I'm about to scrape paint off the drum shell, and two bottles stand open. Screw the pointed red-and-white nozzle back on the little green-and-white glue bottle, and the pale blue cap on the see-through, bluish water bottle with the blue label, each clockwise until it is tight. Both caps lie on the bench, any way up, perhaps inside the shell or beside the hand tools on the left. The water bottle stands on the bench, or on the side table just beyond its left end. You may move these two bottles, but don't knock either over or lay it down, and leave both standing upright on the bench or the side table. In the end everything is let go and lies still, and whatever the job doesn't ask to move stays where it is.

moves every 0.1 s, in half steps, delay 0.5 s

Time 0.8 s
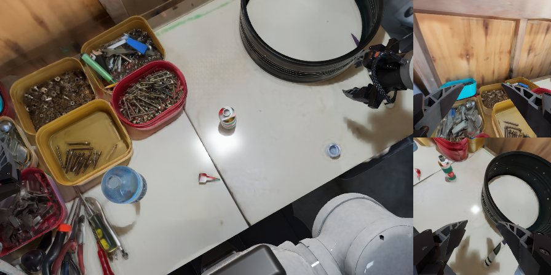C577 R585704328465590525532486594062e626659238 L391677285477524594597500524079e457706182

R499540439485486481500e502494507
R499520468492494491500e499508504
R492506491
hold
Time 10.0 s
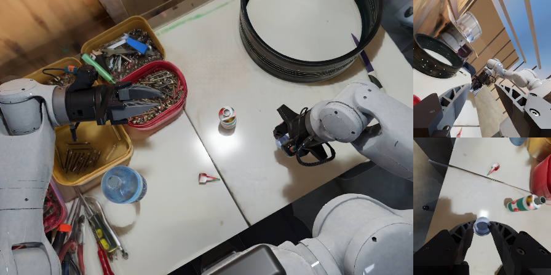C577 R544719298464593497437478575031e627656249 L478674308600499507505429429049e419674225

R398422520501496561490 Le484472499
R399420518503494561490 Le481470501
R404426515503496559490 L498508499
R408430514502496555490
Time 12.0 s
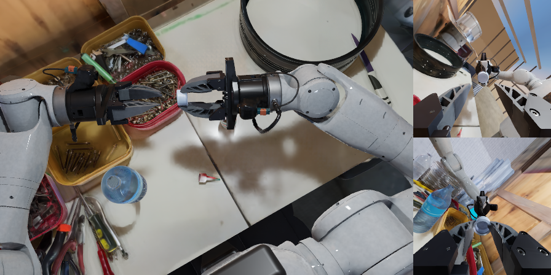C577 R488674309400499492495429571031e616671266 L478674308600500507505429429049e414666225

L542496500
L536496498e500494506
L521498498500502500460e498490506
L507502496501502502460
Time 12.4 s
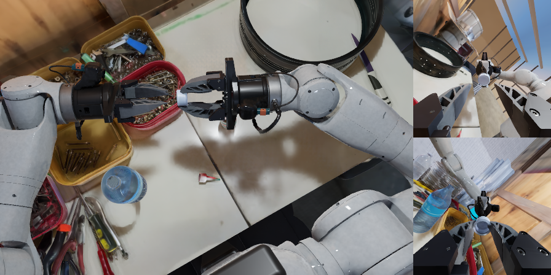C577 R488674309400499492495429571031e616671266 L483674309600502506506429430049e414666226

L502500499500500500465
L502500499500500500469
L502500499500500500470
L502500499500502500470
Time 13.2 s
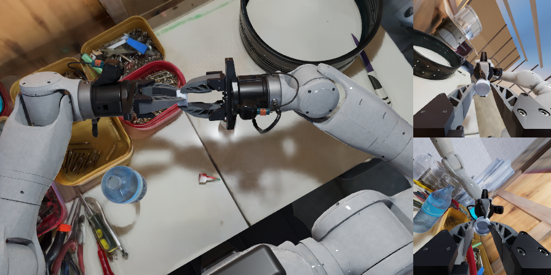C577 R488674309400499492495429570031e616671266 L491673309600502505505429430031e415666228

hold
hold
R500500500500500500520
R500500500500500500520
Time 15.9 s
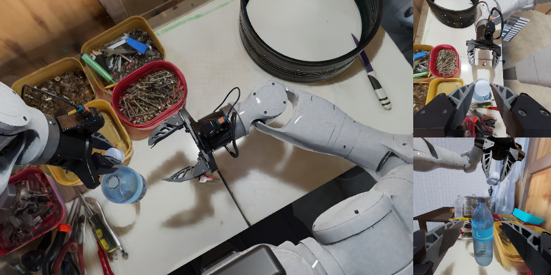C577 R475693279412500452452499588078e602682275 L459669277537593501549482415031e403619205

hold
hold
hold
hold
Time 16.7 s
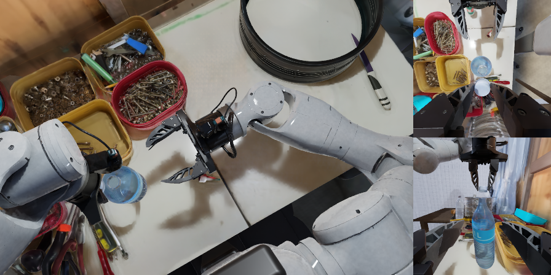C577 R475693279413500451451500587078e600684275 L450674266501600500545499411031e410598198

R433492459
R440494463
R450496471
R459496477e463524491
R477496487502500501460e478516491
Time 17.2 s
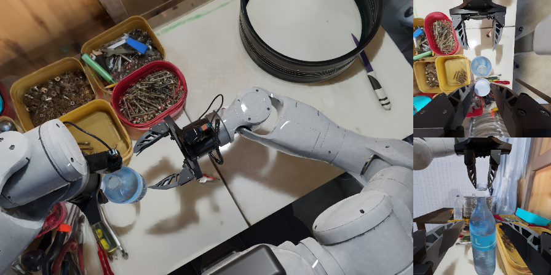C577 R466694275413501452452501587078e595688274 L450674266501600500545499411031e410598199

R493496496499500502460
R500498500499500502460
R500498500499500502460
R500496500500500500460
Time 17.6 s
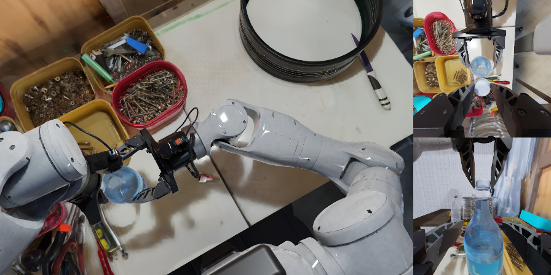C577 R455693268413500451451500587078e587694274 L451674266501600500545499411031e410598199

R500496500500500500460
R500498500500500500460
hold
hold
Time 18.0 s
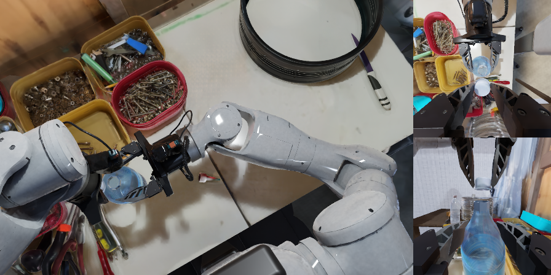C577 R453693267413500451451500587057e584695273 L451674266501600500545499411031e410598199

hold
hold
hold
hold
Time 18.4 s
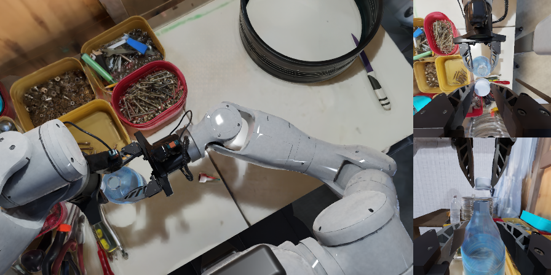C577 R453693267413500451451500587056e584695273 L451674266501600500545499411031e410598200

hold
L521504508498508506490
L539508518497518511490
L535518517497516510490
L522526511499508504490e523480534
L510528503e518482516
L496524499
L499524498498500501505
L501524498
L501516498500536500500e518478497
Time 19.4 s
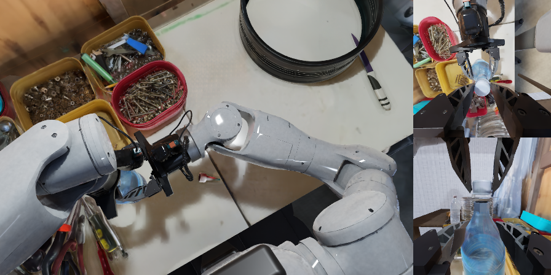C577 R453693267413500451451500587055e584695273 L456677268496600498536500407031e414595207

L501508498500574500500e519472487
L498504493499586502500
L498504493498584499500
L500504494498584499506
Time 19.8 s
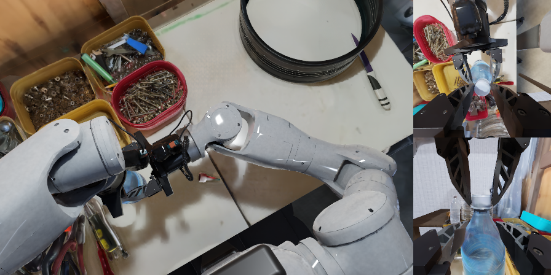C577 R453693267413500451451500587055e584695273 L457682268494600498535500406031e415593209

L499502496500584500500
L499502496500586500500e475528486
L499502496500586500500e472532488
L501502496499584498500
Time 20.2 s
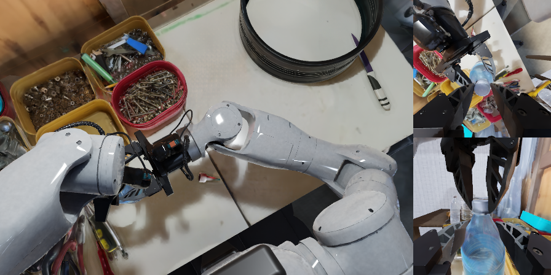C577 R453693267413500451451500587054e584695273 L457683268494600501485500401031e417591208

L501502496499584498500
L501502498501584498500
L501502498500584500500
L500500500500548500500
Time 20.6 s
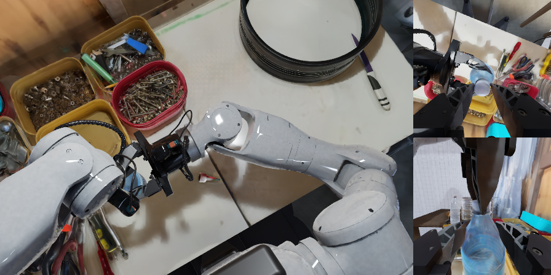C577 R453693267413500451451500587054e584695273 L456684268496600504428500430031e414594205

L502500501501512498500e489518501
Le494512500
hold
hold
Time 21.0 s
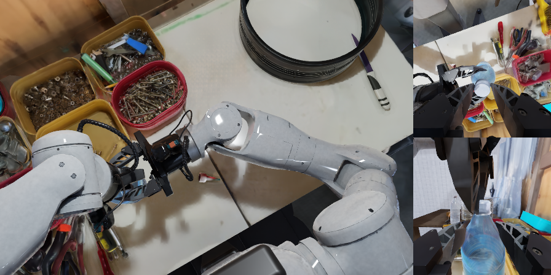C577 R453693267413500451451500587053e584695273 L456684267499600505401500487032e410600202

hold
hold
hold
R500500500500500500526 L501498502500500500517
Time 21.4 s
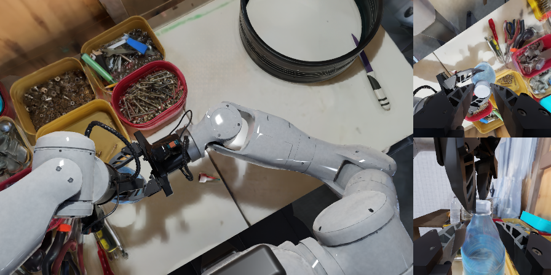C577 R453693267413500451451500587053e584695273 L456684267500600505400500501031e408603202

R501500498500500500526 L501496502500500500517
R500500500500500500521 L499496502500500500511
hold
R521498513 L498470501
R543498523 L498442501
R573506541501502498500 L494432507
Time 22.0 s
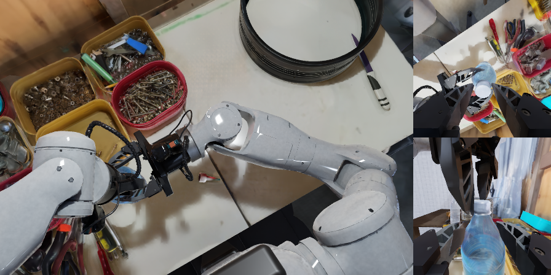C577 R453693267413500451451500587066e584695273 L456684267501600505400501501042e408603202

R593510546502504494500 L494438505
R600546536507514477491 L494462505
R597574517509520463491 L494486505
R600590501509524457486e601414463 L496498501
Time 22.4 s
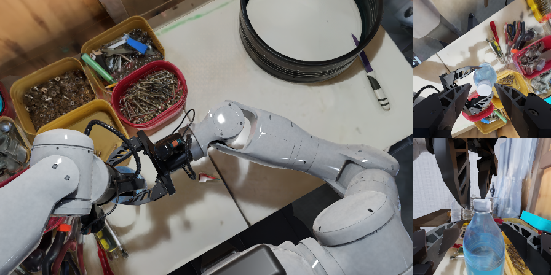C577 R456693268413500451451500587077e587694273 L457680266502600504400502501047e409601201

R599592496509528457490e591404462 L496498501
R600592492508534459486 L496498501
R601594490508534461490 L496498501
R596590485506532466487
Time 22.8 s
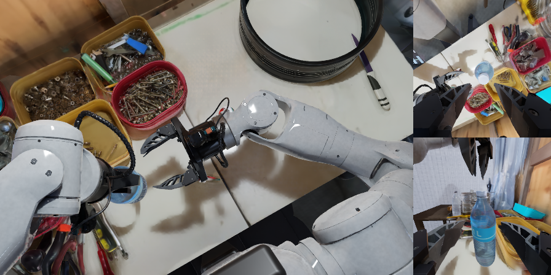C577 R473699276410510457457503590072e603683272 L457671267501600505400501501047e411596199

R591586483507532471491
R570564483504526478492 Le507490496
R549546481500518485500e515490463 Le507490496
R524522490500510494500e510504467
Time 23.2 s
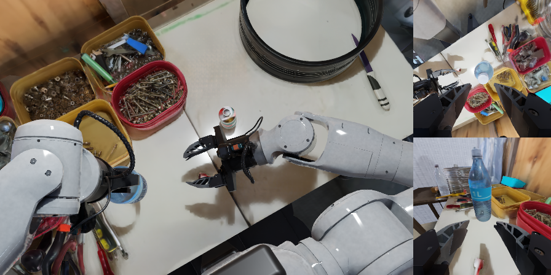C577 R493717279410540482482505598054e620664266 L456671267501600505400501501047e412596199

R507504498
R498496501
R498496501
R498496501
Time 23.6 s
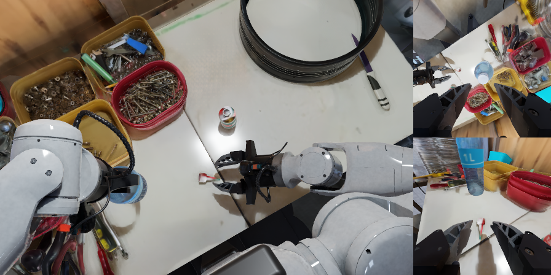C577 R508732278417556503503500600041e625649265 L456671267501600505400501501047e412596198

hold
hold
hold
hold
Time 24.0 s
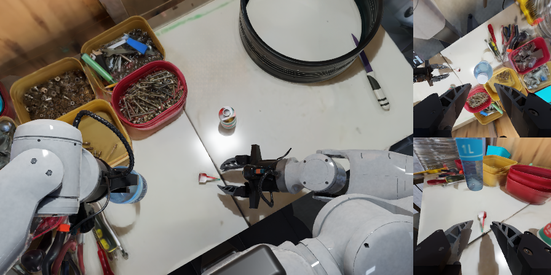C577 R511734277419558505506500600041e626650262 L456671267500600505400500501047e412595198

R476512503
R455526505500504500500
R445532511501504502494
R443532510501504504494
R458534508
R467530505
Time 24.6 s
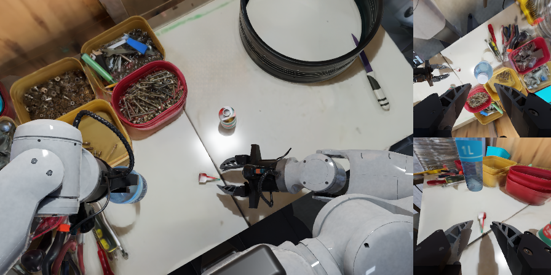C577 R510734277418558505507501600041e625652261 L456671267501600505400501501047e412595198

R484518504
R495506503
hold
hold
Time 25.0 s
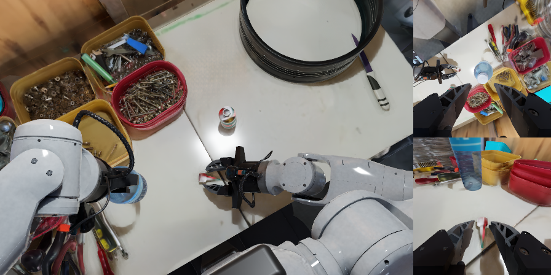C577 R500741278418557507509500600035e622667257 L456671267501600505400501501047e412595198

hold
R500502500501500498465
R500502500500500500465
R498500499500500500477
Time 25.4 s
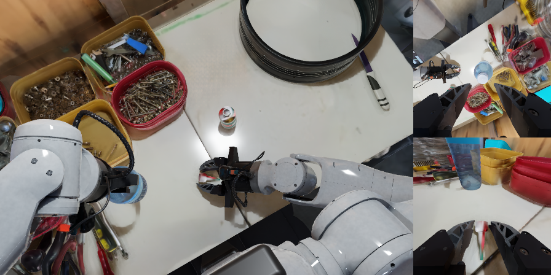C577 R497744278418557508510500600035e619672255 L456671267501600505400501501047e412595198

R501500498500500500477
R500500500500500500477
hold
hold
R500472500
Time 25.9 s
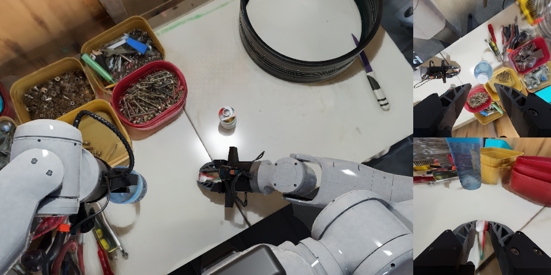C577 R497744278418557508510500600023e619672255 L456671267501600505400501501047e412595198

R500444500
R507430512526484495490
R515432521549468490490
R521438529565456486490
R521446533574450484490
R521450533574446484490
R522450532571444486490
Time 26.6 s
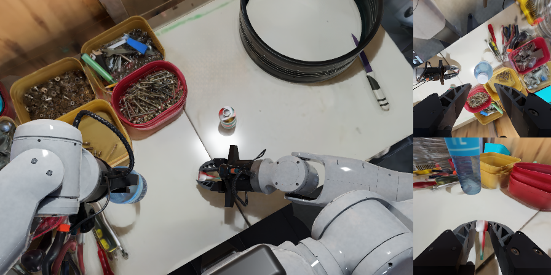C577 R498737279418557508508497600023e620667258 L456671267501600505400501501047e412595198

R523458528572440484490 L523498513511502497505
R527468527573436480490e408346558 L546494528523502494505
R525470535572440482490 L581488543534508489511
R524472538572444482490 L604484556545510488509
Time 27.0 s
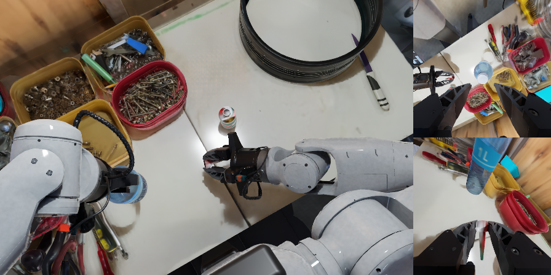C577 R501725286421560512476452584023e620647273 L456671267501600505400501501047e412595198

R525478541573446480490 L614488557550512488514
R523482540573446478490 L616492558550512488510e497520558
R524490538572448476490 L605512548543510490515e500526575
R526496539571448473490 L599532540536510490510
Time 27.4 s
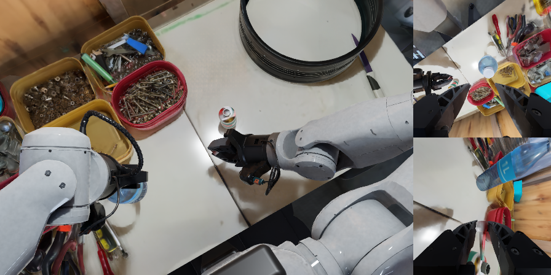C577 R505716292422562511444424532023e604615292 L462670272503598517400503502053e412596199

R526502537569446473490 L583560531529510494506
R526506539569446471490e408468508 L570580525522508496500
R525508537565448471490e406476507 L554608514516504496500
R523506534561448472490 L541626510513502498500e536572609
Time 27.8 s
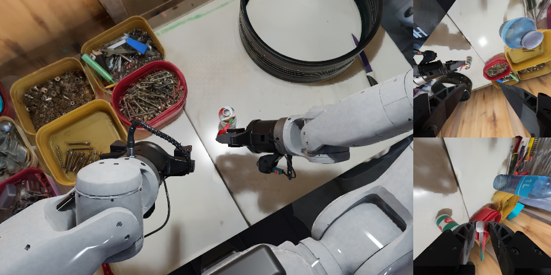C577 R510711300426566514434433466023e590598293 L484667286512585551401509510071e412598207

R520508525545460476490 L532642503509502498500e539592606
R516508517530472482490e469498499 L532646505509502497500
R508504509515484492490e515500500 L525642506509500497500
R502500507 L522636504507500498500
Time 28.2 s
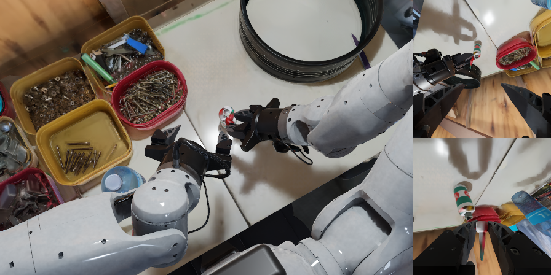C577 R514711308432570522449477417023e573589294 L500677295519569570402510517078e417603226

L516604503504500499500
L510574503502500501500
Re521500498 L504536501
Re521500498 L500514500
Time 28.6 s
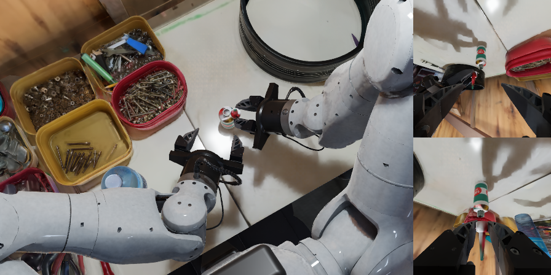C577 R517712313436572525472509404023e560587294 L508702299522559577403510521078e427619247

R499496504
hold
hold
hold
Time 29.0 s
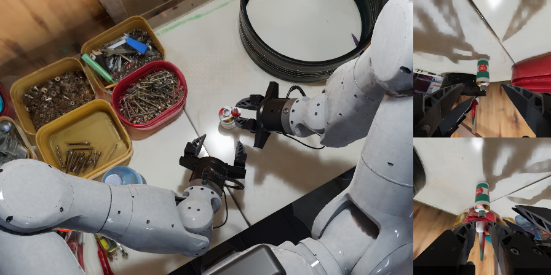C577 R517712313436572525473510404023e562587294 L511720300523556579403510522078e435632255

hold
hold
hold
hold
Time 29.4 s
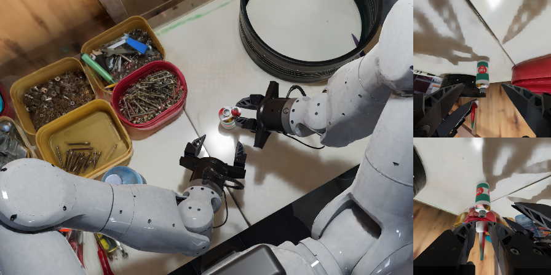C577 R517712313436572526473510404023e564587294 L511721300523556579403509522078e436633256

hold
L506510514501488498500
L512518529501476498500
L523526542501476496500
L524532551504478495500
L514536556503486497491
L510538557501494498491
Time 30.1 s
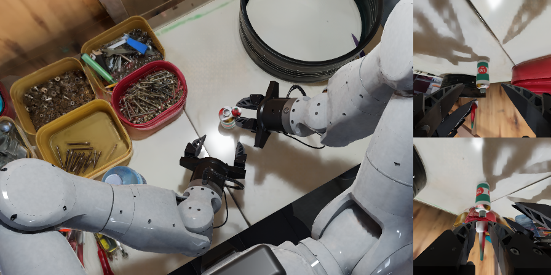C577 R517712313436572526473510404023e565587294 L511722301522556580402510520078e437634256

L503532553500496500489
L505526545500498500494
L503514524500500500460
L500502508500500500460
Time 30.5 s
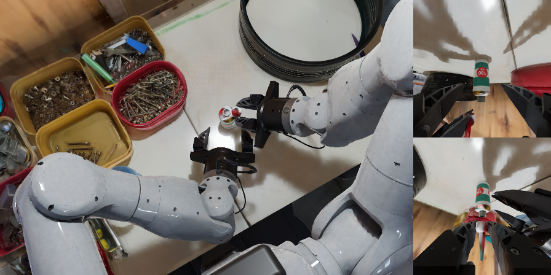C577 R518712313436572526473510404023e565587294 L514728309510555583401512505076e445643260

L502500501500500500460
L500500500500500500462
L500500500500500500465
L500500500500500500466
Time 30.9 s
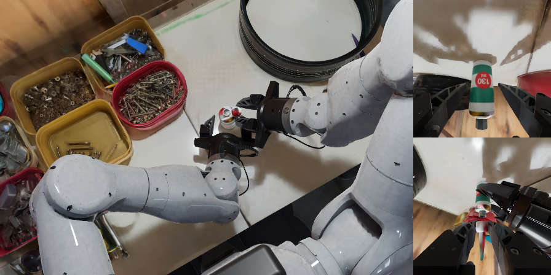C577 R518712313436572526473510404023e565587294 L515734319509555583401512503058e447649260

L500500500500500500466
hold
hold
hold
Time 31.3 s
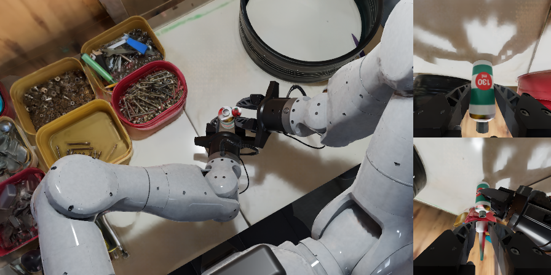C577 R518712313436572526473510404023e565587294 L515734319509555583401512503035e448649260

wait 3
R479506506499500498490
R459512513
R460520509
R480530504
R496532501
R500528500
R498516499
R500506500
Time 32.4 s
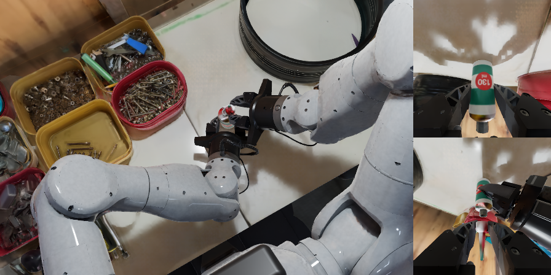C577 R513713315437573526473510404023e564589296 L515734319509555583401512503035e448649260

hold
hold
R500500500498502499514
R500500500498502499513
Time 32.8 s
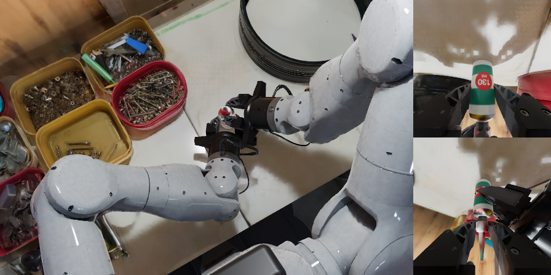C577 R512719316436573525474510404023e562594300 L515734319509555583401512503035e448649260

R498500499500500500511
hold
hold
hold
hold
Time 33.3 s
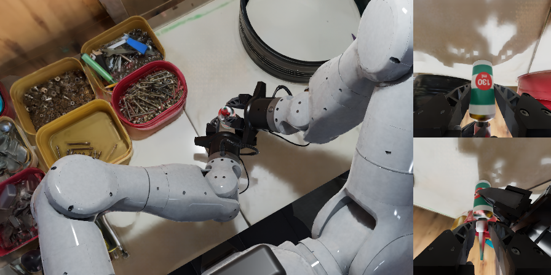C577 R512719316437573525473509404029e562594300 L515734319509555583401512503035e448649260

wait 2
R502500501495502482500
R502502501491502462500
R493492502488498448500
R493490502486500442500
R488488507487498440500
R488490507487498438500
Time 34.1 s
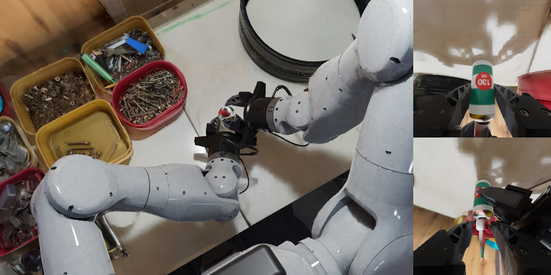C577 R512720316439576525472509404035e560593299 L515734319509555583401512503035e448649260

R487492509489498447500
R488496507490498455500
R494500507497498476480
R492500506502498494480
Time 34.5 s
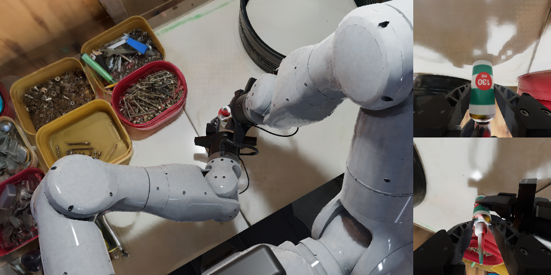C577 R514721314475596515473508404035e549584290 L515734319509555583401512503035e448649260

R499500504501500498489
R499500502501500498493e505502506
R499500502500500500493e507502506
R499500502500500500493
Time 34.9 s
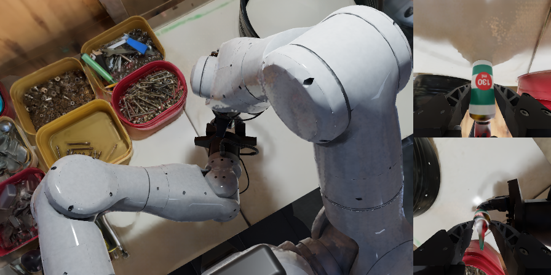C577 R514719315510599506476508403031e532584284 L515734319509555583401512503035e448649260

hold
hold
R499502502
R499504502
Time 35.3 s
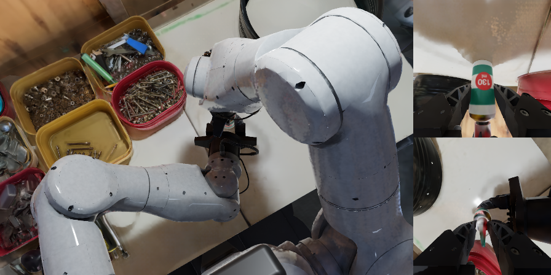C577 R513720315512599506476509403023e531585284 L515734319509555583401512503035e448649260

R499502502505536504490
R502502501509574505490
R502502501511584505504
R502502501511584505500e499502502
R502504499511584505490e503502505
R501506498509584505490
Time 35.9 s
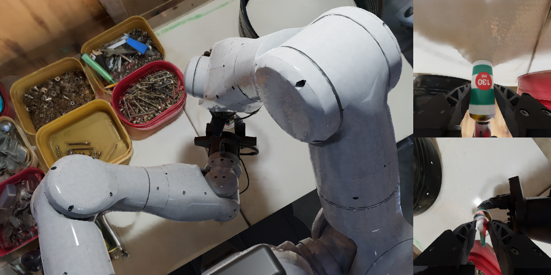C577 R513720315512599506471509405023e531585284 L515734319508555583401512502035e448649260

R501506498509582505504
R501506498509582505500
R501506498509584505490e519506520
R499504498509584505490e529508528
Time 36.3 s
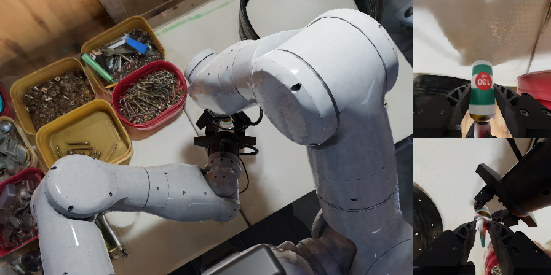C577 R513720316512599507420513441023e530585284 L515734319508555583401512502034e447649260

R497504495508584507506
R497504497510584507500
R497502497510584507500
R497502497510584507500e539512530
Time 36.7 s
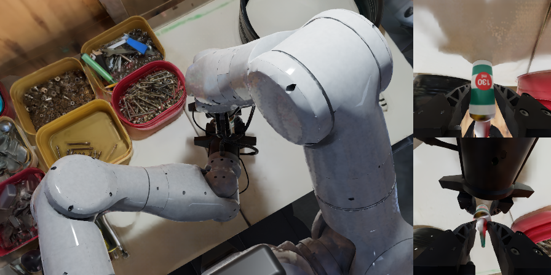C577 R514721316512599507401512502023e530586285 L515734319508555583401512502034e447649260

R495502496508584507500e546516535
R495504496508584509500
R494502498510584509500
R494502498510584507500
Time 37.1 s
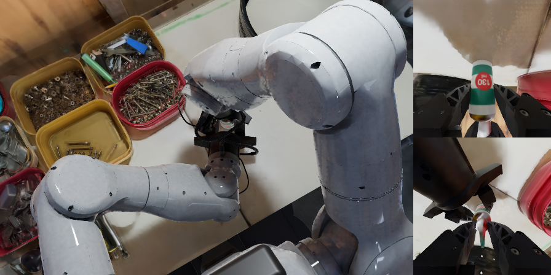C577 R514721316513599507422506562023e535587289 L515734319508555583401512502034e447649260

R496502499505548504500
R496500499501510502500e514508510
R496500499e512506508
R496500499
